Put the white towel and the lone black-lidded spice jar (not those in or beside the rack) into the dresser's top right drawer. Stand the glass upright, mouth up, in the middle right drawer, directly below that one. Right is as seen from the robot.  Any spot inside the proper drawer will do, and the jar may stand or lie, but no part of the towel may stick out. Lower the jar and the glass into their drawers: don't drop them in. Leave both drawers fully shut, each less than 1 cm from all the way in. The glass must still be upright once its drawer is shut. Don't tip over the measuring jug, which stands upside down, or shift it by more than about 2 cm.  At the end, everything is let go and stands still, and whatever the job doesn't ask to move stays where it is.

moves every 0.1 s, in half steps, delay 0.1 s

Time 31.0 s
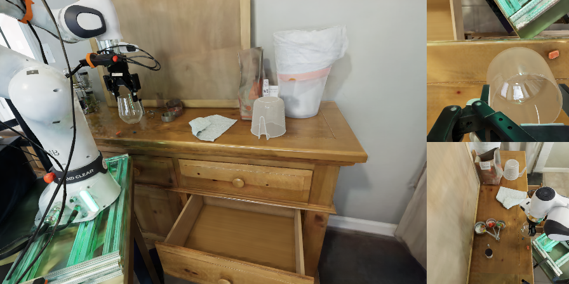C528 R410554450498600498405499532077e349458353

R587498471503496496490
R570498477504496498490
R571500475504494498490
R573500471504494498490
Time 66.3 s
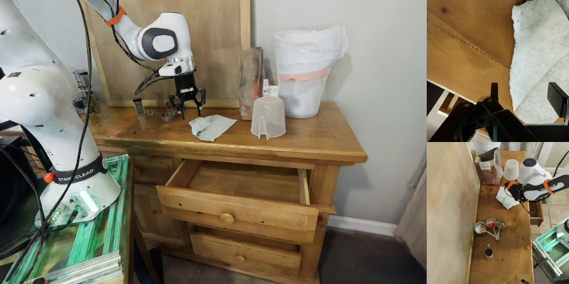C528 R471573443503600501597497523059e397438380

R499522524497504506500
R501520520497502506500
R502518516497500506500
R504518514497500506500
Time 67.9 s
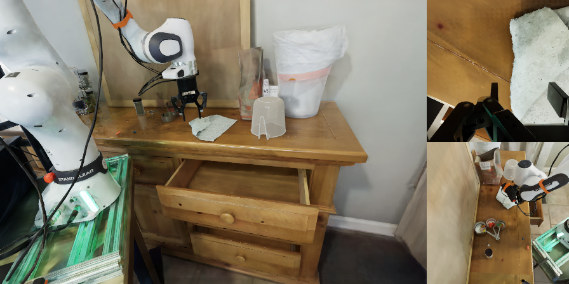C528 R471576447499600500598501521059e404439382

R499494496
R499496496
R498498496
R498500496
R498502496
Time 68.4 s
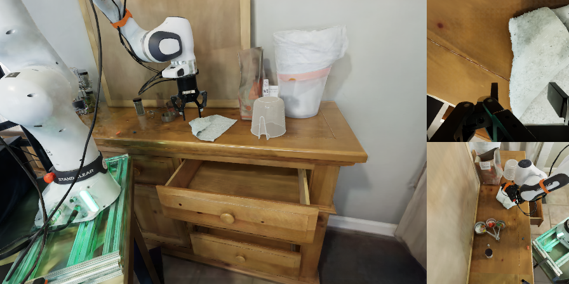C528 R471575446500600500598500521059e403439382

R498502496
hold
hold
hold
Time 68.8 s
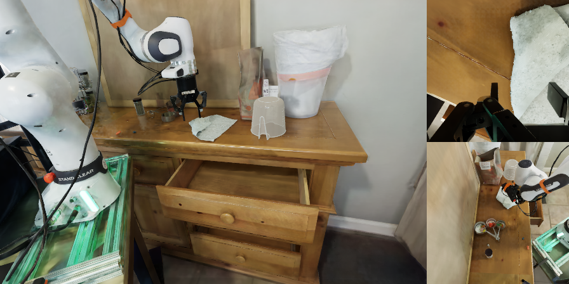C528 R471576446500600500598500521059e403439382

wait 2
R499524506
R499548508
R499566508
R501576510
R503568512
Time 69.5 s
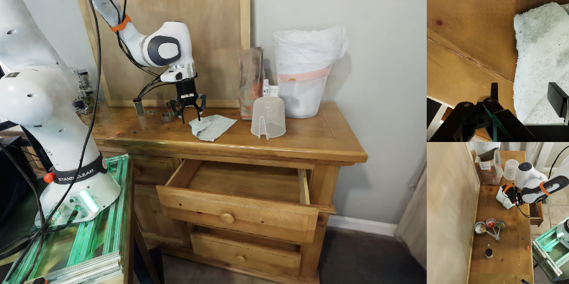C528 R470580445502600499598499521059e405439383

R506558513
R508540513
R508526513
R508516513
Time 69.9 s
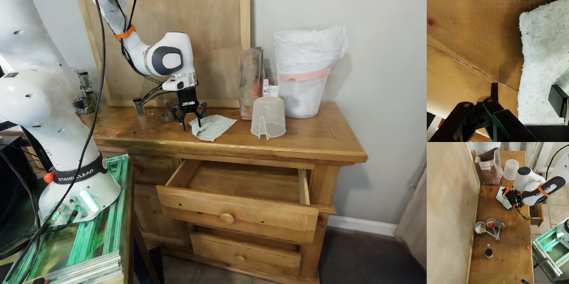C528 R470586445501600499598499521059e411440385

R506514513
R506514513502500504460
R505514511502500504460
R501514510502500504460
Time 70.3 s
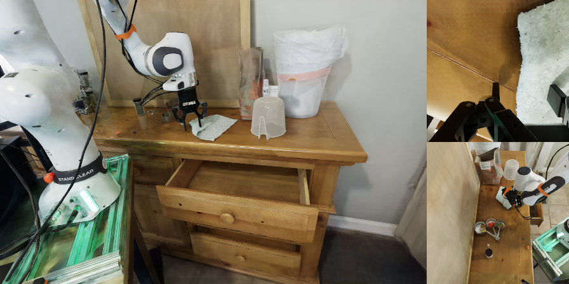C528 R471586446502600499598499521052e412440385

R495518507501500504460
R488518502501498504461
R484518498499498504470
R483518496499500506479
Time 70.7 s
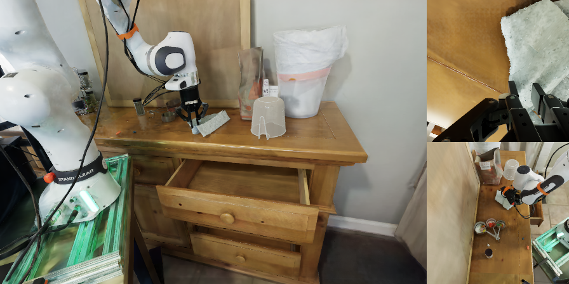C528 R473586448502600501598498521012e413440385

R485520494499500506488
R487518494499500504491
R487516494499500504491
R487516494499500504491
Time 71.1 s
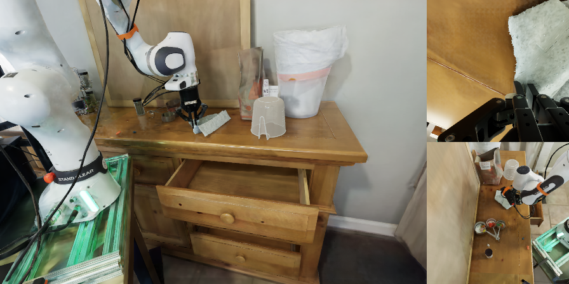C528 R472586448502600501598498521009e414441385

R487516494
R487516494
R487516494
R487516494
R487486494
R487456494
R487420494499492504491
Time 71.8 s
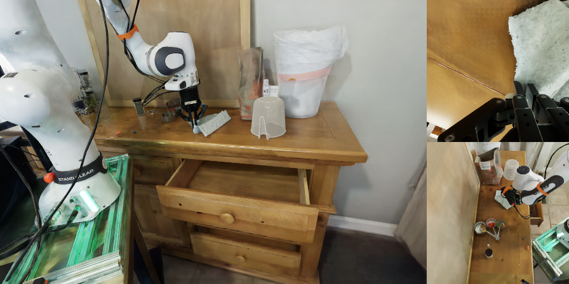C528 R472586448501600500598499520009e412440385

R489386493499484504491
R491356495500476500491
R487342496500470500491
R483336496502466500491
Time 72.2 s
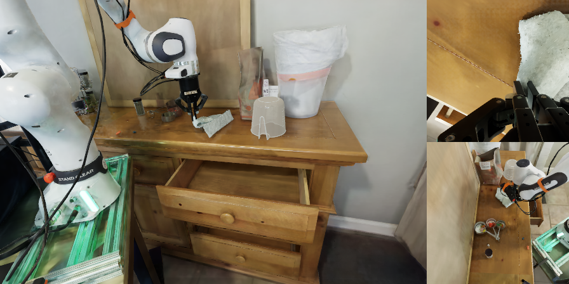C528 R473571447500600499596501529009e402439382

R481338496504466499491
R479340497504464501491
R477344497504464503491
R476386501504472503491
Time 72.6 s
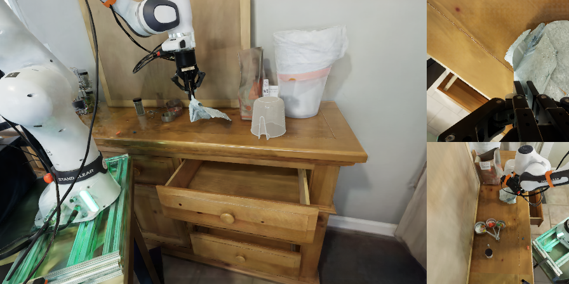C528 R474552447502600497591500542009e390439378

R476428503507482505491
R474466503507490505491
R474484503507492507491
R474486503507494507491
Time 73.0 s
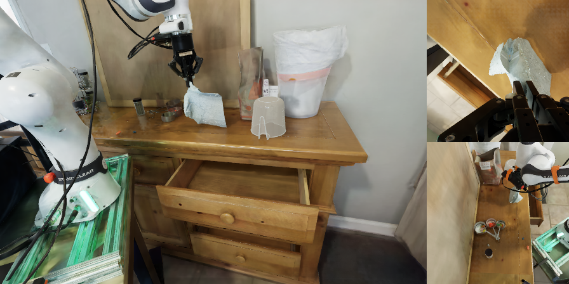C528 R474542446503600497588499548009e384439375

R474486503507494507491
R478486503505496505491
R486488500
R492492499
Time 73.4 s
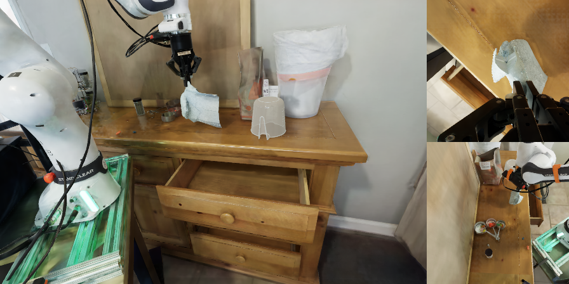C528 R472541447500600500587501550009e384439374

R496496499
hold
R500504498
R502506498
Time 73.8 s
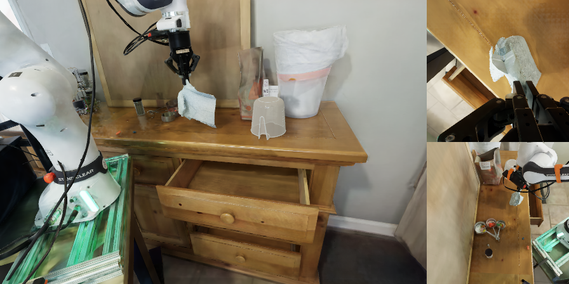C528 R471540447500600500586500551009e382440373

R502504500
hold
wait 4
R504456485500490498491
R506412469500480498491
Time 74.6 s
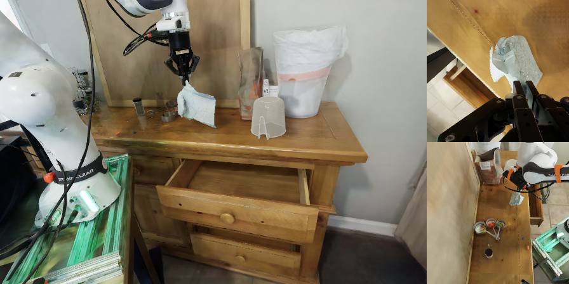C528 R471540447499600500586501551009e381440373

R507402445500474498491
R507406425500472498491
R504432421498474498491
R503460413496476499491
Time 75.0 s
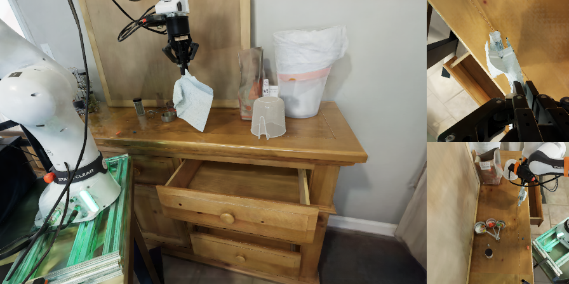C528 R472527439499600502579499562009e376441369

R506480404496476499491
R507492394494476497491
R505498413494482497491
R503498411494484497491
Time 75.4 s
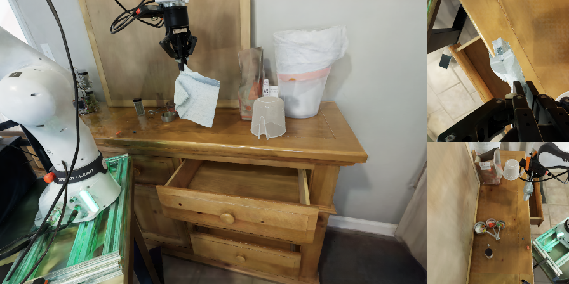C528 R473525427499600503571499570009e371443365

R502498405494482497491
R504498391494480497491
R504498407494484497491
R504504405494482497491
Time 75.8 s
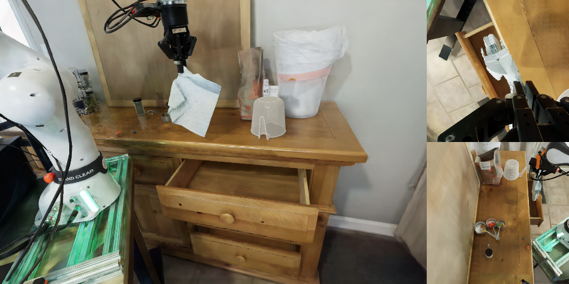C528 R474525415499600503565498576009e367445362

R504510403492478497491
R503514399492478497491
R504534407492476497491e481512478
R505552415494472497491e487510479
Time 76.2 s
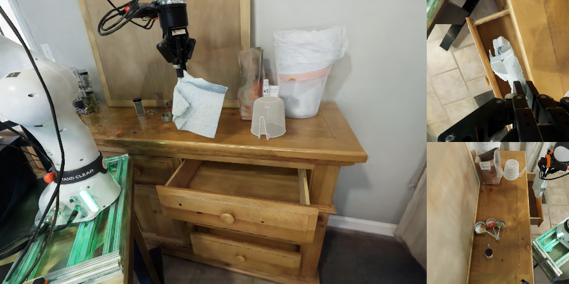C528 R475527403498600503556499583009e364447360

R506550439494478497491
R508564465495478495491
R508576483495478495491
R509588491493476495491
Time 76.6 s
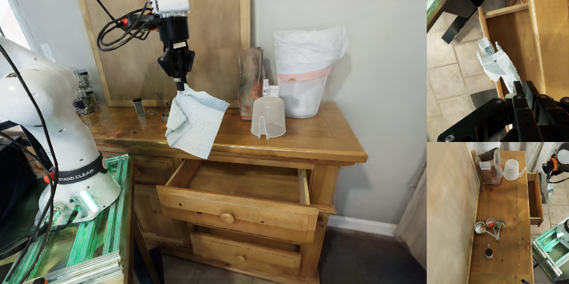C528 R475536397498600503547498588009e364447359

R509598495493476495491
R512602500494476497491
R514602502494478497491
R514580500494482499491
